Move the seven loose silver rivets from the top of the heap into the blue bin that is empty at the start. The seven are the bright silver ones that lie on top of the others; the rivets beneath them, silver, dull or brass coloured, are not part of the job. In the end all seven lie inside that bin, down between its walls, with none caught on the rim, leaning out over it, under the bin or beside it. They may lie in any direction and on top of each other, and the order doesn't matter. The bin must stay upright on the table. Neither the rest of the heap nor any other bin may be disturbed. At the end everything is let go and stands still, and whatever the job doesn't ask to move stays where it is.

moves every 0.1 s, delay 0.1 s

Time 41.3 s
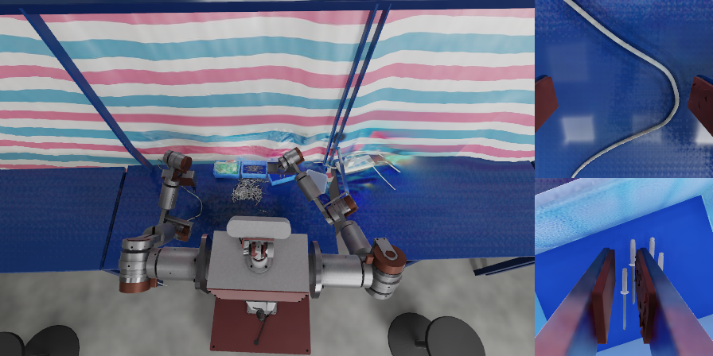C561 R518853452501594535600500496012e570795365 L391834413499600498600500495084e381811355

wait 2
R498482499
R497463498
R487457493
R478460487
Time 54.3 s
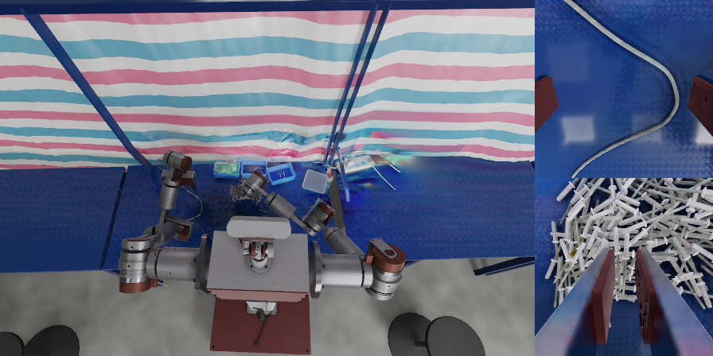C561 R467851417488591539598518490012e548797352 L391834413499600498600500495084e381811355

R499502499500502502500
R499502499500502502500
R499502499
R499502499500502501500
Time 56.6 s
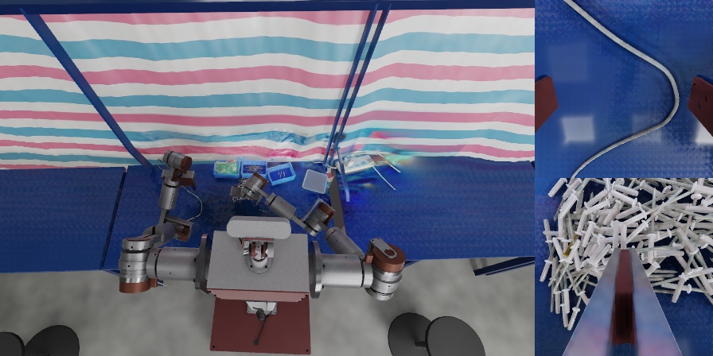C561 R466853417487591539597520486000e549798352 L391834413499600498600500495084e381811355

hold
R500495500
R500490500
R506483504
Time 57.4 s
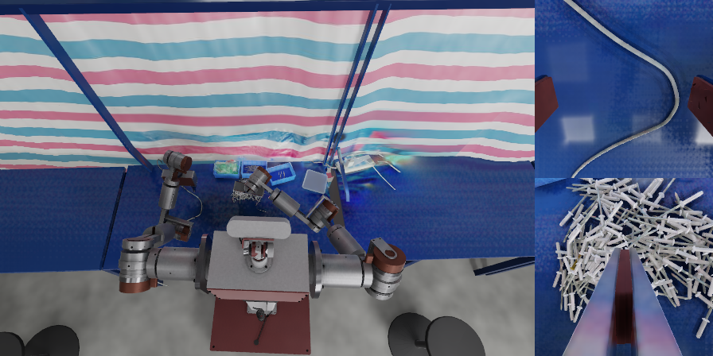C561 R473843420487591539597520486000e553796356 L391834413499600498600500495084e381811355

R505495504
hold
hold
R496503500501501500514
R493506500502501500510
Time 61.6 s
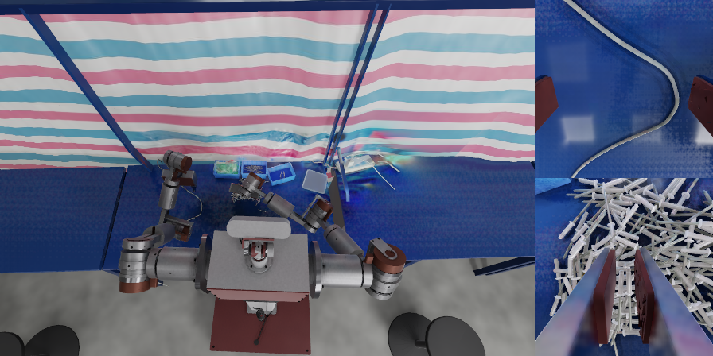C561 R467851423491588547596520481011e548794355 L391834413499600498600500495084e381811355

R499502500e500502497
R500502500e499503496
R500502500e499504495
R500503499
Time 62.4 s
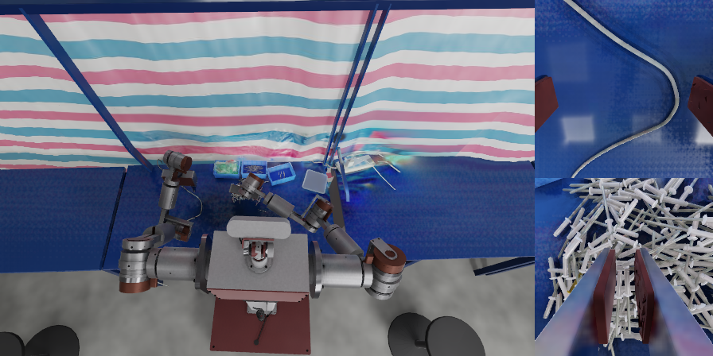C561 R467853423492588548596519482011e548794355 L391834413499600498600500495084e381811355

hold
R500501500
R500502500
hold
R500500500
hold
R500500499
R501499499
hold
R500501499
hold
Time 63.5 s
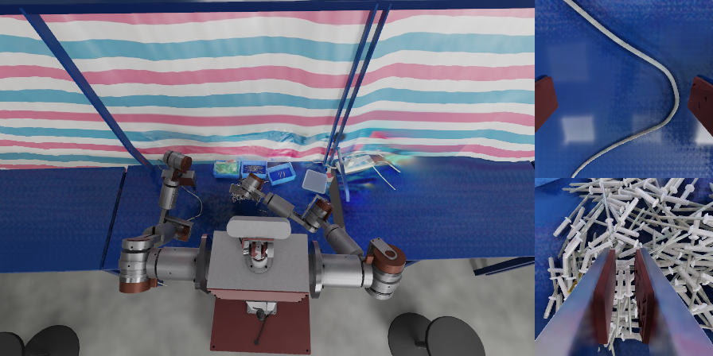C561 R467853423491588547596520481011e548795355 L391834413499600498600500495084e381811355

R500501500500500500489
R500501500500500500489e497503495
R499500499e497503495
hold
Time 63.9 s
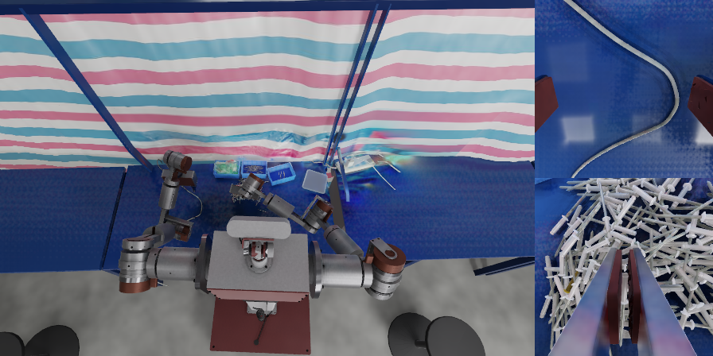C561 R467853423492588547596519482003e548795354 L391834413499600498600500495084e381811355

hold
R500494500
R500488500
R507482503
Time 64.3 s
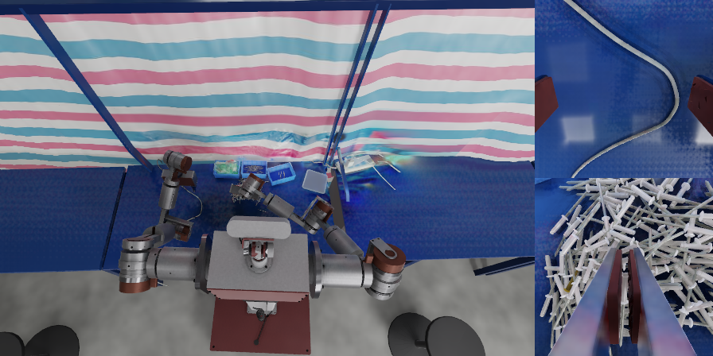C561 R467852422492588547596519482003e548795354 L391834413499600498600500495084e381811355

R513477508
R522475513e514500509
R527474516e518501510
R518486510
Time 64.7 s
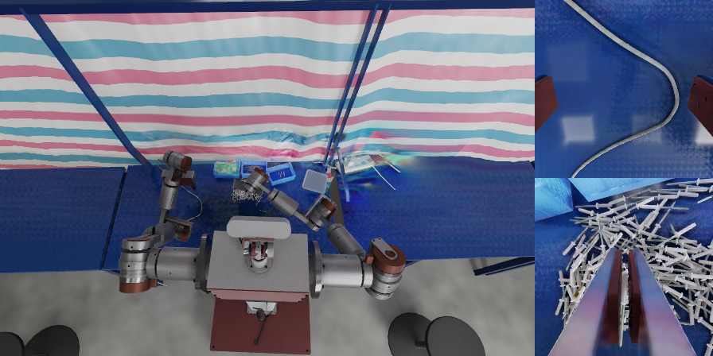C561 R474842426491588547596519482003e552795357 L391834413499600498600500495084e381811355

R506496503
hold
hold
hold
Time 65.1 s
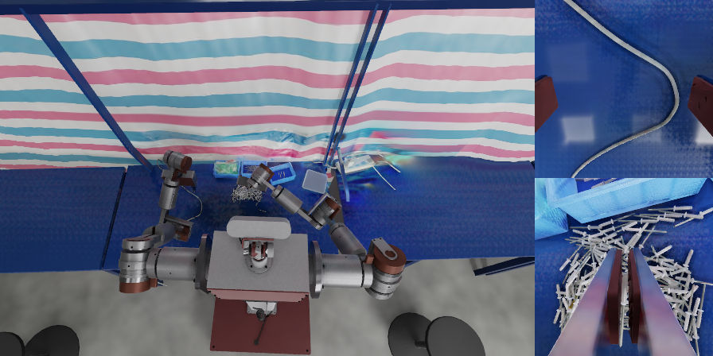C561 R477840428492588548596520481003e555794359 L391834413499600498600500495084e381811355

R508501507499499498497e503499503
R529502522498497494497e512495511
R553501539496494490497e524491520
R569496549494493489497e531486526
R571492549493493491497e533484525
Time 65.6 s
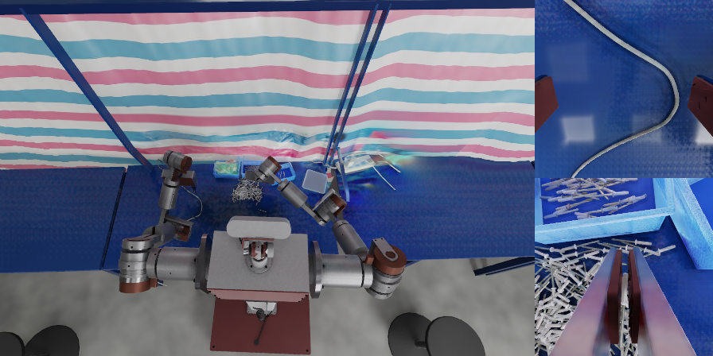C561 R492840438497590543599508489003e561792364 L391834413499600498600500495084e381811355

R561490540494493494498e529486521
R540492525497496497498e520491513
R517496510e508496505
R503499502
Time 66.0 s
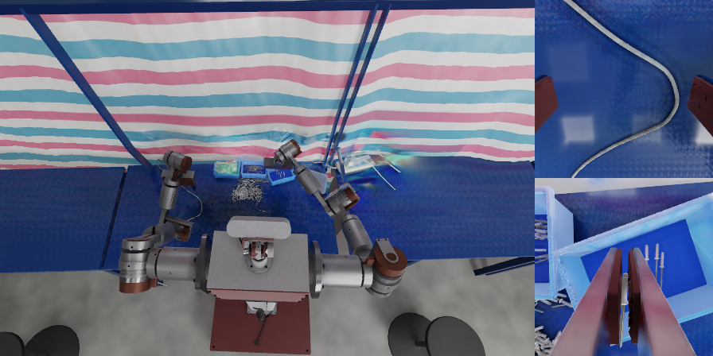C561 R514837451501593536600500496003e571787371 L391834413499600498600500495084e381811355

hold
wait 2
R500506500
R501512500
R501508500
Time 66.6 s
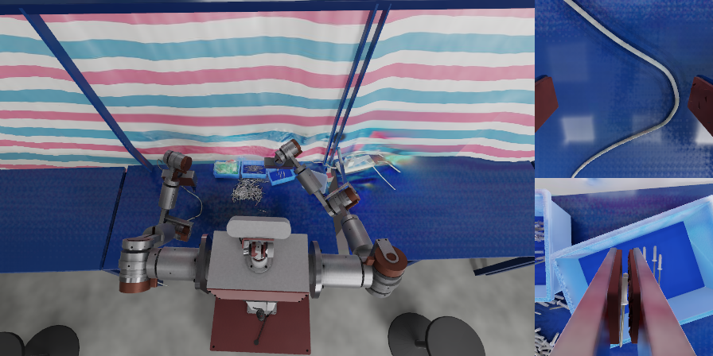C561 R514838451501593536600501496003e572787371 L391834413499600498600500495084e381811355

R500509500
R500512500e493508492
R500508500e492507492
R499509499
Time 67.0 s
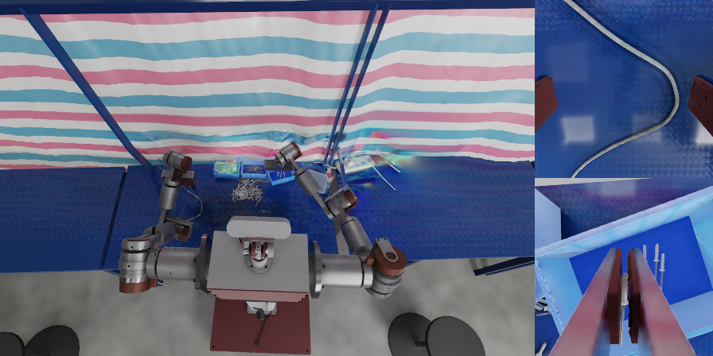C561 R514843451501593536600500497003e571790369 L391834413499600498600500495084e381811355

R500512500
R500508500
R500509500
R500512500
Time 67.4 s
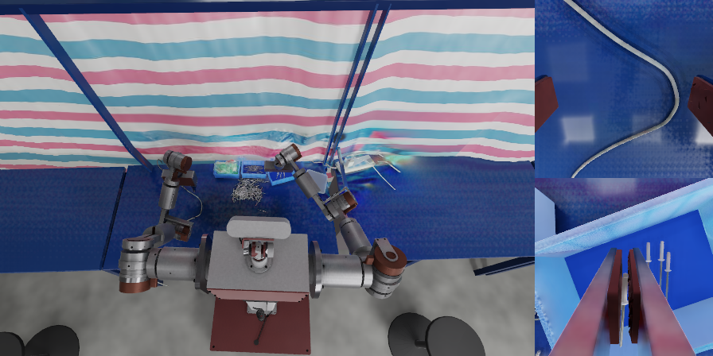C561 R514846451501593536600501496003e570792367 L391834413499600498600500495084e381811355

R500515499
R500515500e494506493
R500508500500500500514e494504495
R500502499499500500508
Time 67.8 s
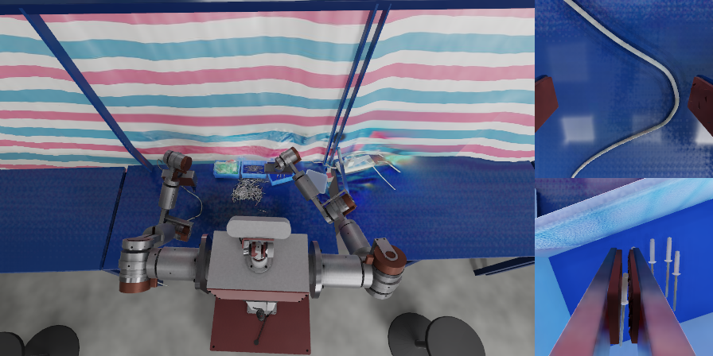C561 R514852451501593536600500496006e569793365 L391834413499600498600500495084e381811355

hold
hold
hold
hold
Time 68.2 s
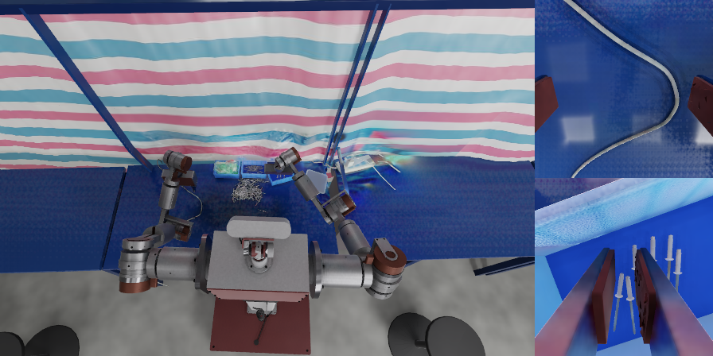C561 R514852451501593536600500497012e568793365 L391834413499600498600500495084e381811355

hold
R499483500
R500465500
R500459500
R500460498
R500467495501500500540
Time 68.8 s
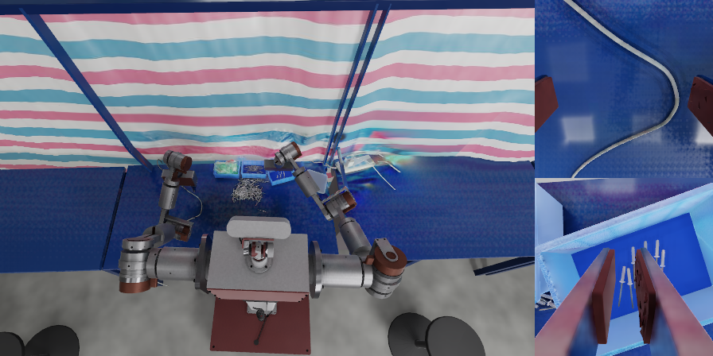C561 R514839450502594535600500497012e568790368 L391834413499600498600500495084e381811355

R500473493501500500540
R501483493500500500540e495500498
R500488494500500500534e494502496
R500495496500501500521
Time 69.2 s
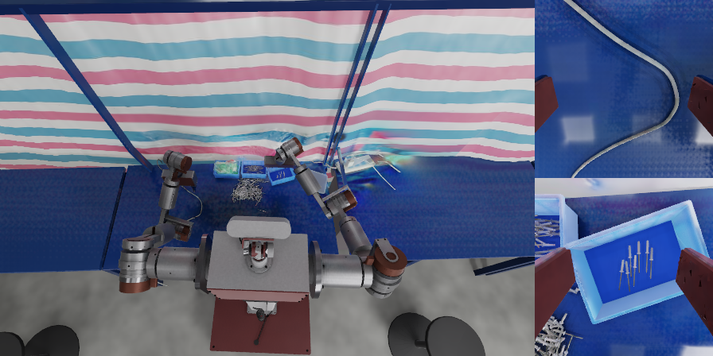C561 R514829448501593536600500497071e568788369 L391834413499600498600500495084e381811355

R500499499500500500505
hold
hold
hold
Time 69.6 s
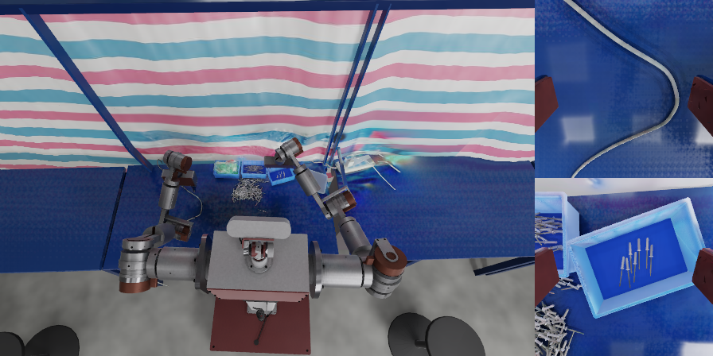C561 R514828447502593536600500496084e567789368 L391834413499600498600500495084e381811355

hold
hold
hold
hold
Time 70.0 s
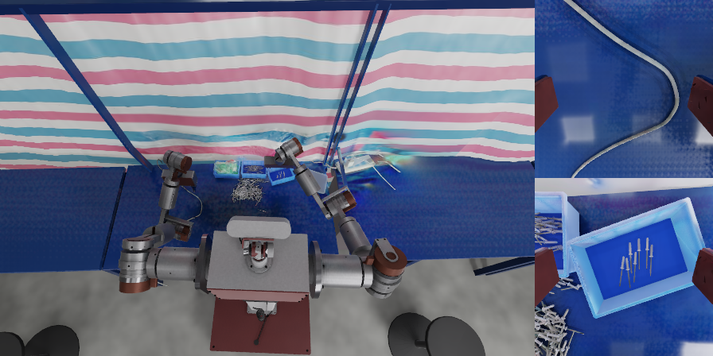C561 R514828447502593536600500496084e567789368 L391834413499600498600500495084e381811355

hold
hold
hold
hold
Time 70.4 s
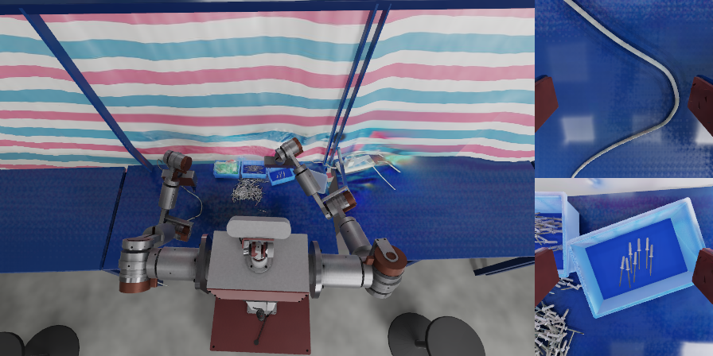C561 R514828447502593536600500496084e567789368 L391834413499600498600500495084e381811355

hold
hold
hold
hold
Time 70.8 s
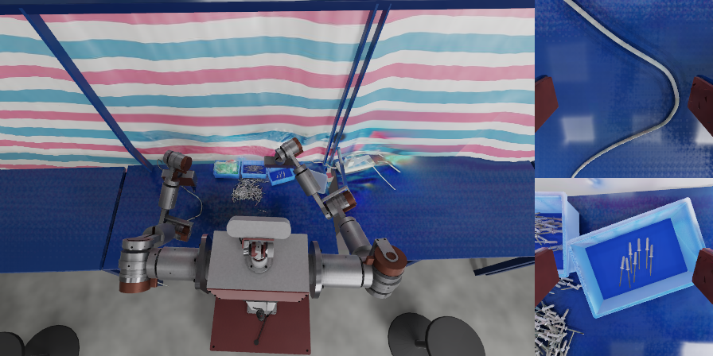C561 R514828447502593536600500497084e567789368 L391834413499600498600500495084e381811355

done
